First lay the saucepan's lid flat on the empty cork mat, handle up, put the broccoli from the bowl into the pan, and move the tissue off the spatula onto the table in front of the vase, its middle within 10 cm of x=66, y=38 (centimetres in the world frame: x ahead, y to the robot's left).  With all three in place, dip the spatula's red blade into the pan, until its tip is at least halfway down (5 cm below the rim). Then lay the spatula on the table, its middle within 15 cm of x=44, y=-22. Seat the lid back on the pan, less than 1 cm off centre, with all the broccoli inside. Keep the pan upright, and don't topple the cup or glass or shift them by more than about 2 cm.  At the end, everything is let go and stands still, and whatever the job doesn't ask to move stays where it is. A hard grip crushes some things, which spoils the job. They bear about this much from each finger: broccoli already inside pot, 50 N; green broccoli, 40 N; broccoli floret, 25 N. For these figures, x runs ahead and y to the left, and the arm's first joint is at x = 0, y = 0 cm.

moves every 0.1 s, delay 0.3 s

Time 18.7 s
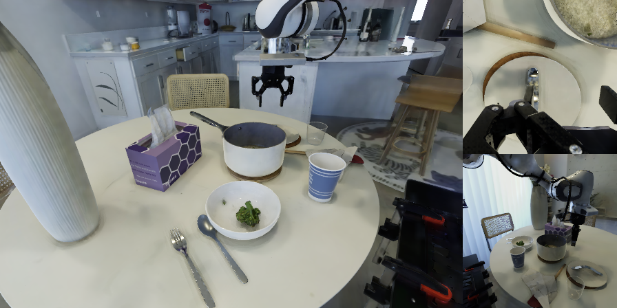C529 R533567451499600496400499499069e595460359

R499497449504502499500
R498497449504502499500
R497497448504502500505
R496497449504502500505
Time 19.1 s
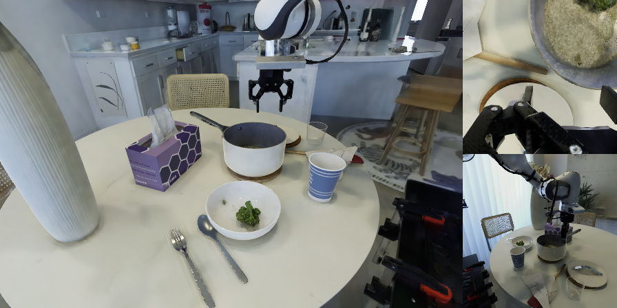C529 R529567437500600496400500499070e596454352

R497498449504502500505
R497498449504502500500
R497498450504501500500
R497498450504501500500
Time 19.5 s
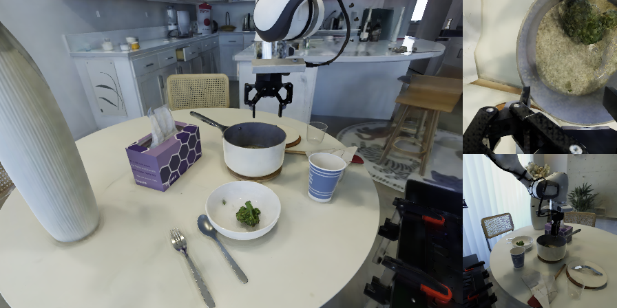C529 R526567425500600496400500499075e597450346

R497498451504501501500
R496498451504502501500
R496498451504502501500
R496498451504502501500
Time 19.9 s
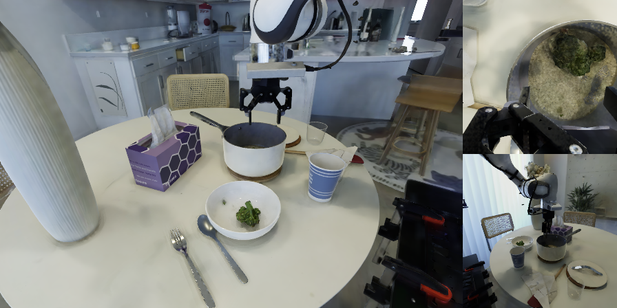C529 R522567410501600496400501499077e599446339

R496498452504501501506
R496498452504501501506
R497499453504501501506
R496500453504502501500
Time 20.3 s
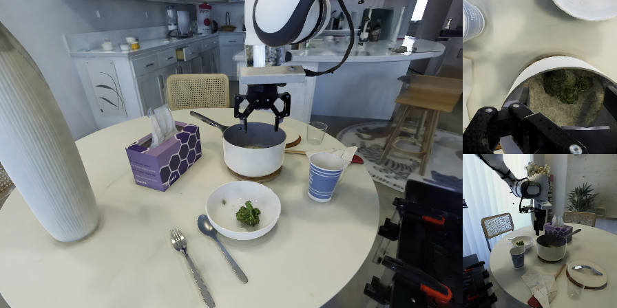C529 R518567396501600497400501499077e600443334

R496502453504502501500
R496505454503502501500
R496508455503501501500
R496511457503501501500
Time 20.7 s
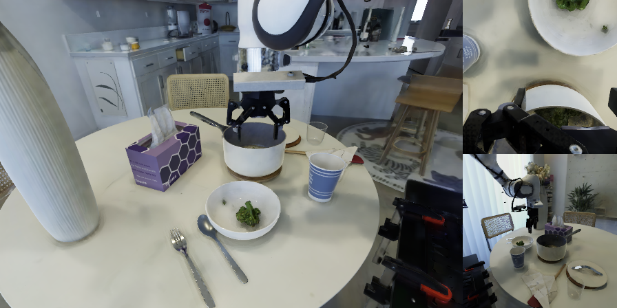C529 R514567382501600497400501499084e602442330

R500509470504501502500
R501511474504502502500
R501512477504502502500
R501512478503502501500
